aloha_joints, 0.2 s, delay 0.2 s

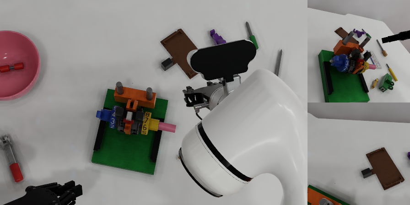R joints 126 110 -65 103 -30 -36 62, 403 -105 133, 48 16 -86, 18 -98 -8, 36. L joints -56 -67 49 -104 95 67 -22, 233 134 172, 36 -77 -53, -48 -64 60, 15. Camera 102 9 1035, 30 -3 -95, -9 -100 0
[-0.980, -1.178, 0.850, -1.817, 1.665, 1.170, -0.382, 0.25, 2.194, 1.911, -1.130, 1.792, -0.523, -0.634, 1.081, 0.58]

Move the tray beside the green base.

[-0.980, -1.178, 0.850, -1.817, 1.665, 1.170, -0.382, 0.23, 1.801, 2.049, -1.332, 1.658, -0.401, -1.057, 0.721, 0.55]
